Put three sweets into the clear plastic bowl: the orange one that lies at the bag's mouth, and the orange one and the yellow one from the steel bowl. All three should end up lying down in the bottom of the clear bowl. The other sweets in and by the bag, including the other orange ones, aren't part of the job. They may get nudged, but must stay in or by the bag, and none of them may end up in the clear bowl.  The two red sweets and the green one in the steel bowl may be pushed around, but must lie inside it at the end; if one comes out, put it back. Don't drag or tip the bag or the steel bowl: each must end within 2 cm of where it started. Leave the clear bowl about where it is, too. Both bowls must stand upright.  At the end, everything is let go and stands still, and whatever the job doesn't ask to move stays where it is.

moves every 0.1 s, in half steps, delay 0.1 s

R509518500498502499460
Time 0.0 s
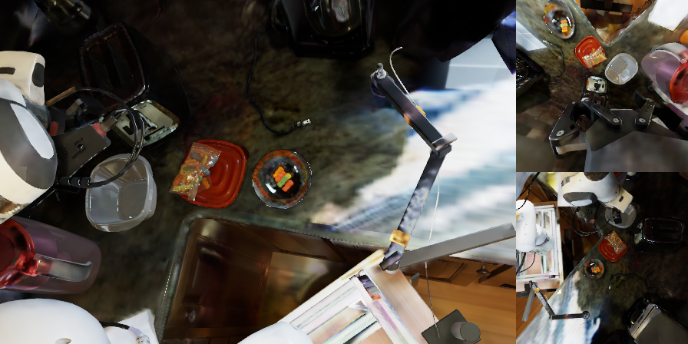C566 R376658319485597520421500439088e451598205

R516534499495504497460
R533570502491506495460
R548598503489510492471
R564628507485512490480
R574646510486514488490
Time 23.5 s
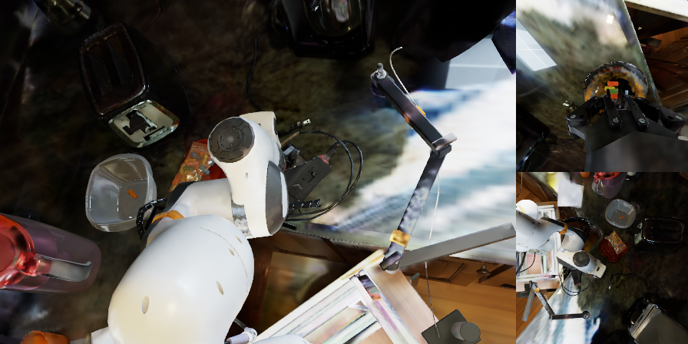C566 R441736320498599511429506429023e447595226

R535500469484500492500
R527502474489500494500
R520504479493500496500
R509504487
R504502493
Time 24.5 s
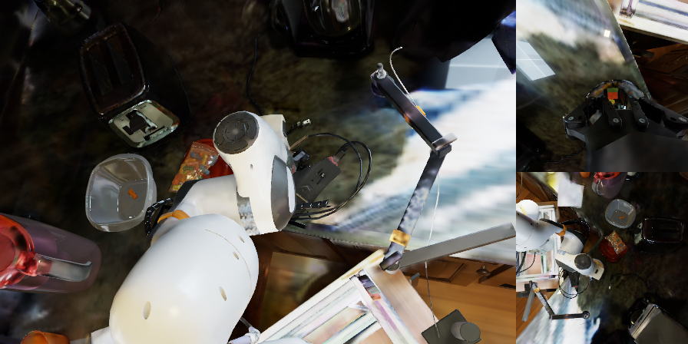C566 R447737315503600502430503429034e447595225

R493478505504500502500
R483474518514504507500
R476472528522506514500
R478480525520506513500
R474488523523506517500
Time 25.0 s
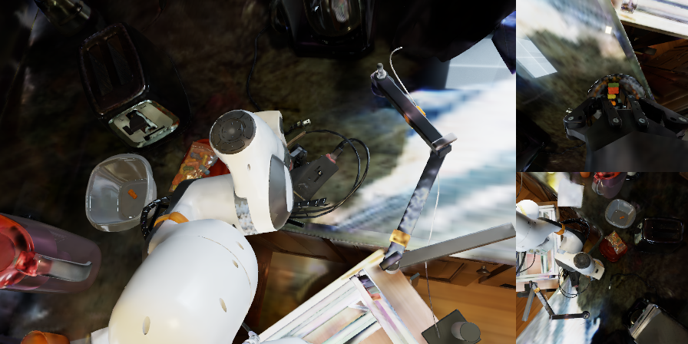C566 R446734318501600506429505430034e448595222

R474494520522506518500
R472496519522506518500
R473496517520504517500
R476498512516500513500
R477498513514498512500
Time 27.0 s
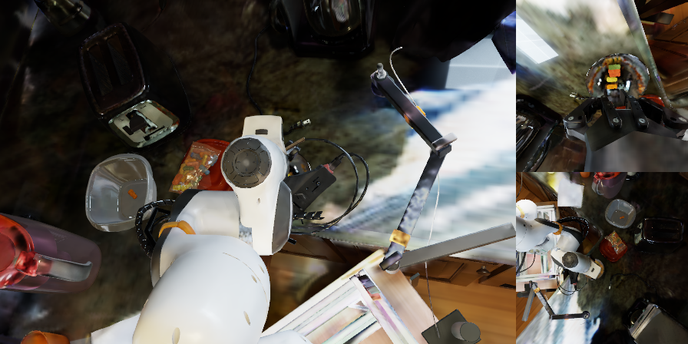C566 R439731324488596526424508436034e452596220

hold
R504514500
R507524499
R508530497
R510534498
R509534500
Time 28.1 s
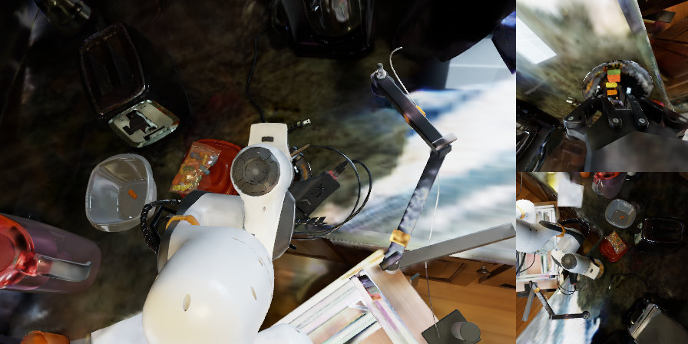C566 R440737323487595527424508436034e453596226

R507520504
R507520504
R507516504
R507512504
R507510504
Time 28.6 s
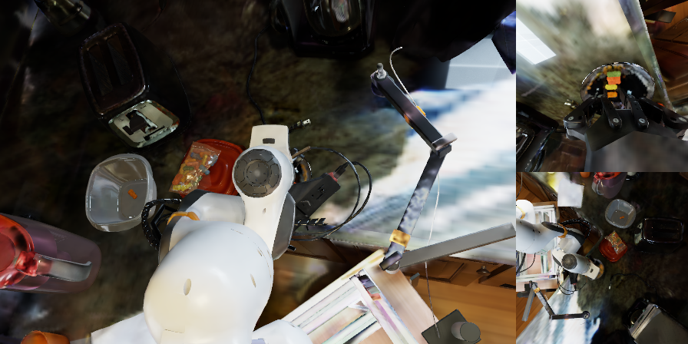C566 R440739323487596526424507436034e453596229

R506508506
R506508506
R506506506
R506504506
R504502505
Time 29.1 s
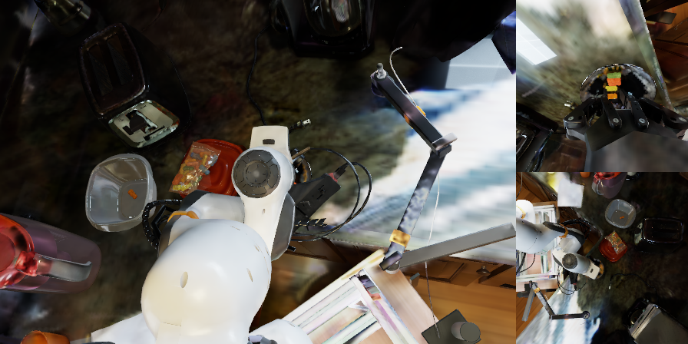C566 R440740323488596526424508436034e452596230

R503498506
R502498505
R500498504
hold
hold
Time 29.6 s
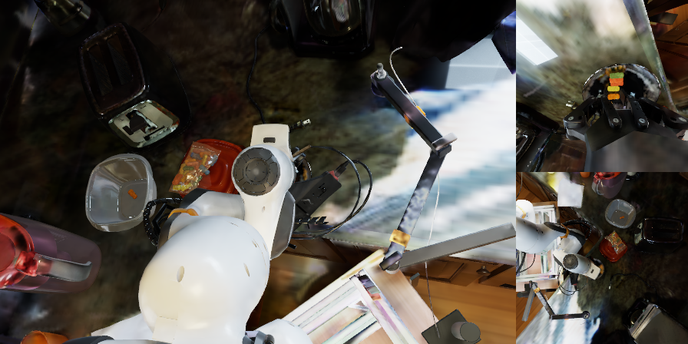C566 R441740324489596526424509436034e451596231

hold
hold
R499500497499502502488
R499500497499502502488
R499500497499500502490
hold
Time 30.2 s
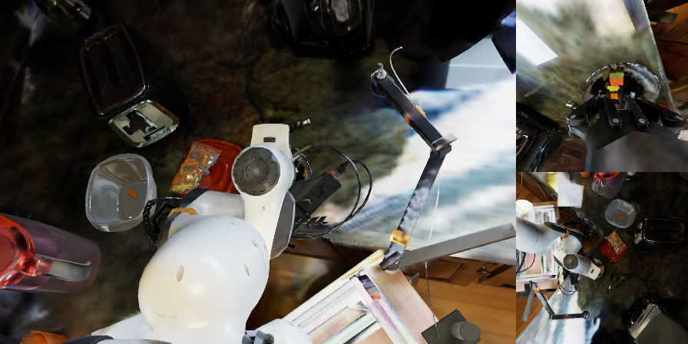C566 R441740324489596526424509436023e451596231

hold
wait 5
R497492496
R497484496
R497472496495500497500
R496460498489500494500
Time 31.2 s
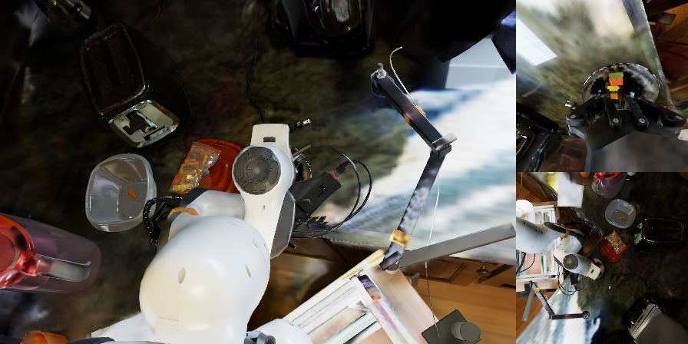C566 R440740323488596525424508435023e451596230

R495444502482502491500
R496432503479502489500
R498436504481504488500
R503444504484506487500
R506464501489506490500
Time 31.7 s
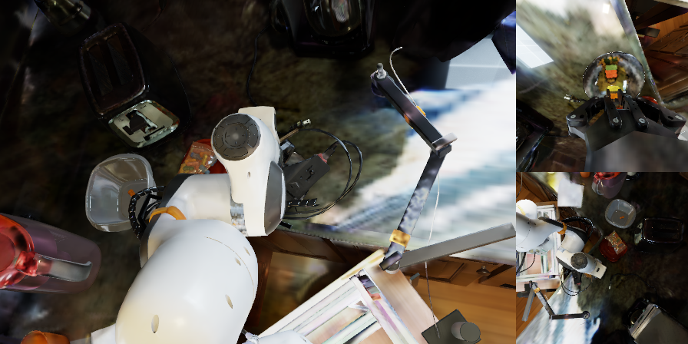C566 R437730323491599513426502432023e450595222

R510482498494506490500
R512494499497506492500
R513498498499506493500
R510498498499506493500
R510498498499506493500
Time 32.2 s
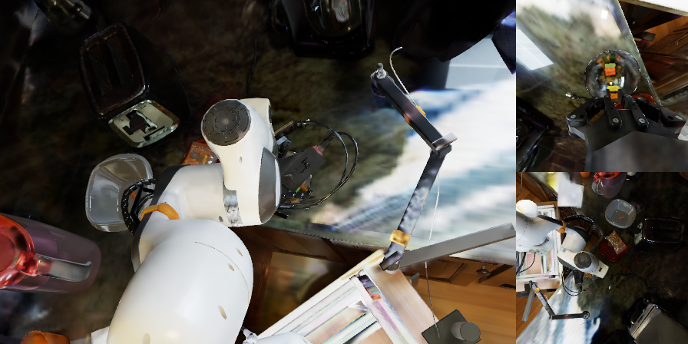C566 R437728323492599510426501432023e450595220

R507498499498506495500
R504498500
hold
hold
hold
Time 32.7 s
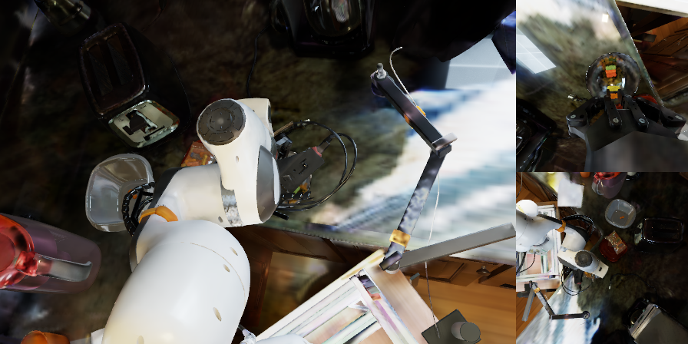C566 R439727323495599510425503434023e449595220

hold
hold
R487488500
R475476500
R449450502498500499500
R429430501
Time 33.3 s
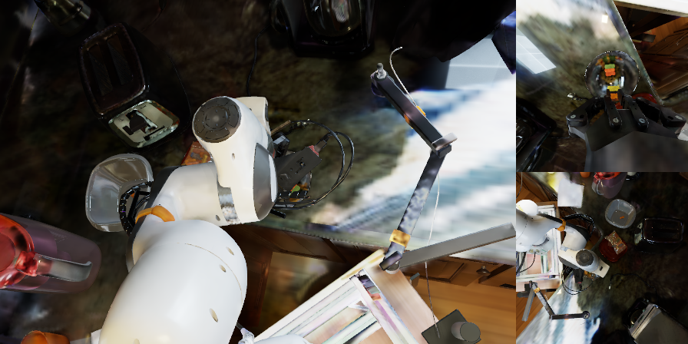C566 R437726323496599509425503434023e448595219

R397422502498498499500
R370422502496498498500
R347446503
R333468504495500502500
R326492501494500503500
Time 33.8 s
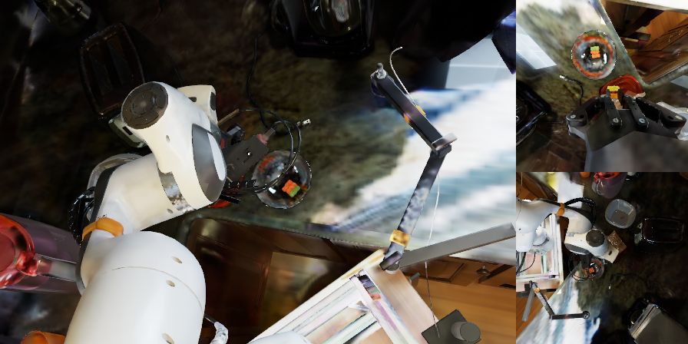C566 R418712324499600509425505434023e447596215

R326506501492500503500
R327514493490500502500
R327516486490502502500
R326516474490502502500
R327514463490502502500
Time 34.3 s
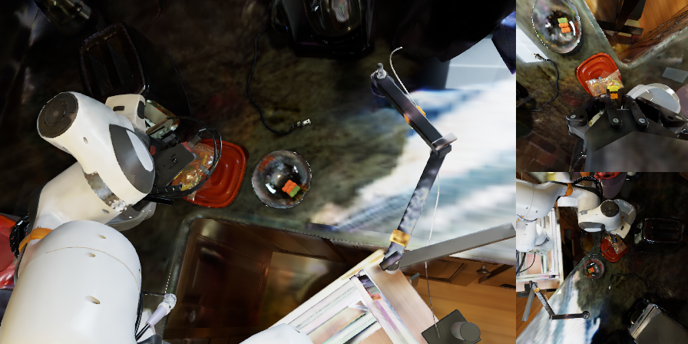C566 R387711322500600507425505434023e441595222

R341522459487500502500
R352530458487500502500
R384558466488500501500
R409582475488502501500
R439610486490502502500
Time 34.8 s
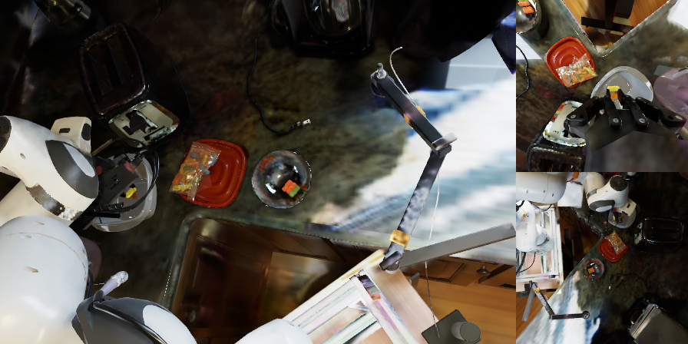C566 R362714314501600504426503433023e432595231

R458628498494502503500
R470622502495502504500
R477612501497500505500
R482588500
R487568500
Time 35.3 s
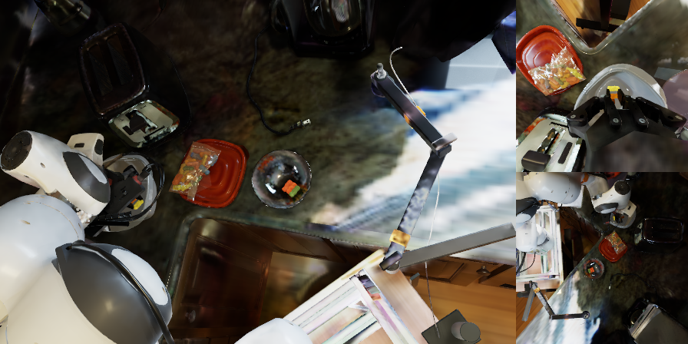C566 R357732313502600499425501434023e423598242

R488544501
R491528500
R491518500
R493512501
R493512501
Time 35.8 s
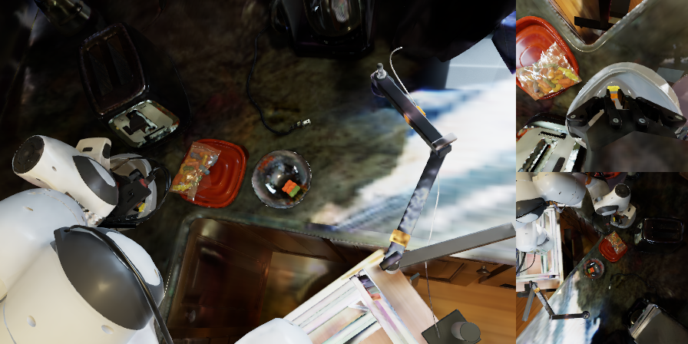C566 R357738313502600499425501434023e420600246

R493512501
R495514497
R498512495
R498508495
hold
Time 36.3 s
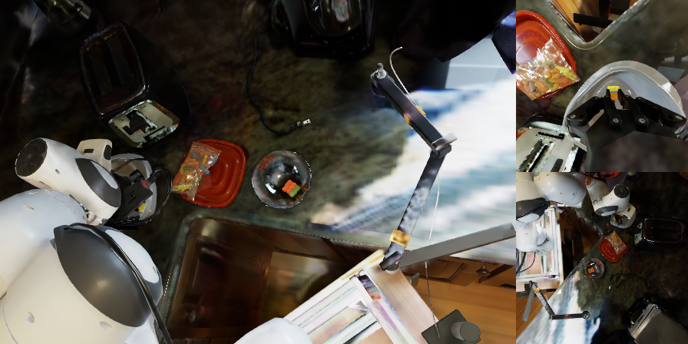C566 R356739313501600500425500433023e419600246

hold
hold
hold
R500498500500502500510
R500498500500502500510
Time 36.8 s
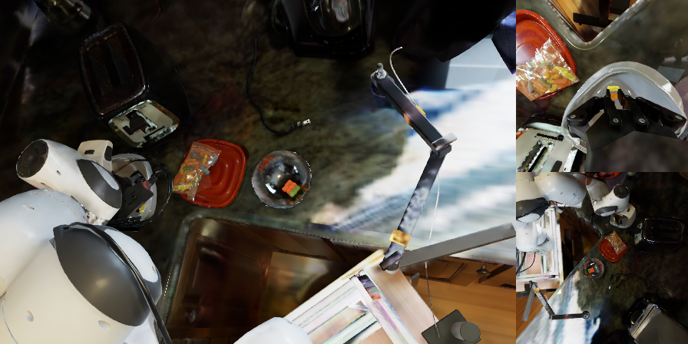C566 R356740313500600500425500433023e419600247

R500498500500502500509
hold
R500480500
R500460500
R500426500
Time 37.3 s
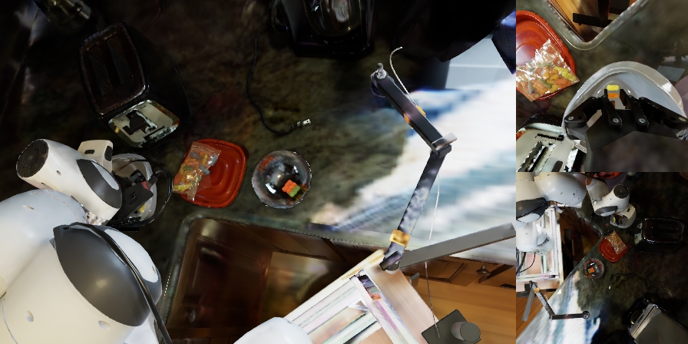C566 R356739313500600500425500434033e420600246

R502398496
R506388494
R506388492
R510410489496498498540
R511430488495498497540
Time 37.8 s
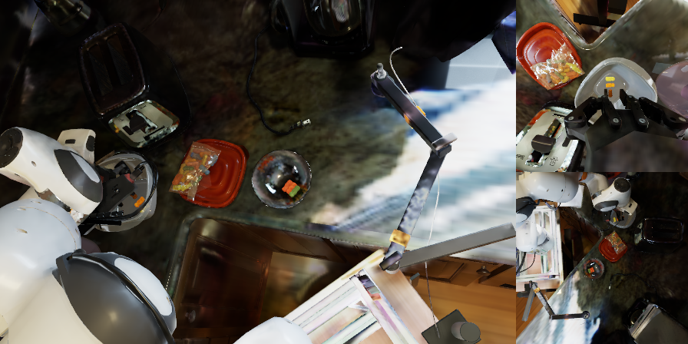C566 R355724314499600502424500435034e425597238

R517434482496496495540
R518430478496496495540
R518430478496496495535
R518432478496496498526
R516452483496496498517
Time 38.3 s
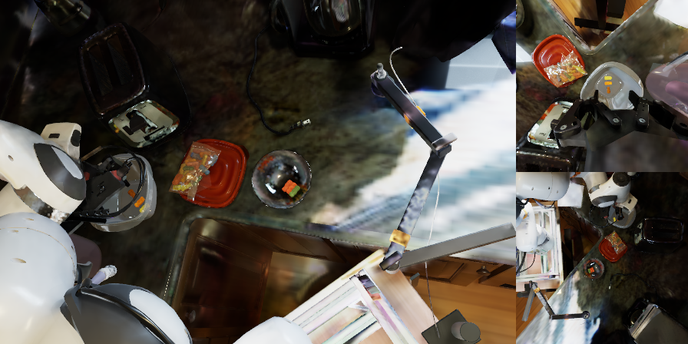C566 R356711311499600501423500436081e431595231

R513470489496494498508
R512486490496494495500
R511494492496494495500
R510496494496494495500
R510496494496494495500
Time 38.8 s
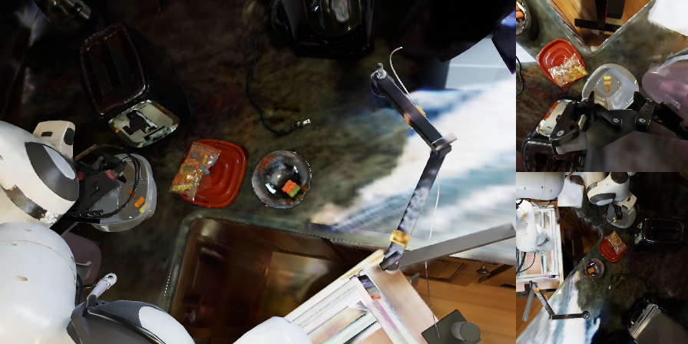C566 R357708311499600501423500436089e433595228

R506494497497496496500
R504494500
R501494503
R501496503
hold
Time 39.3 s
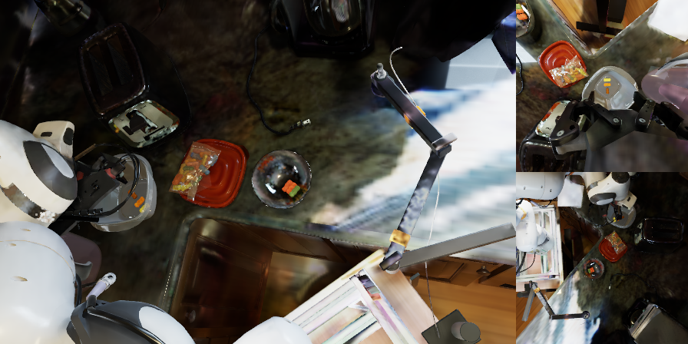C566 R358708310500600500425500434089e433595228

hold
hold
hold
hold
hold
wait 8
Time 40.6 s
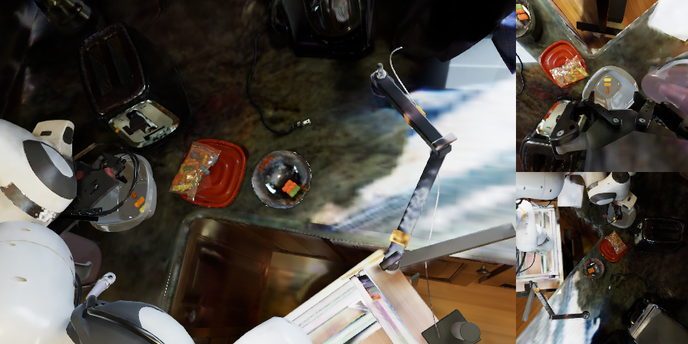C566 R358707310500600500425500434089e433595228

done
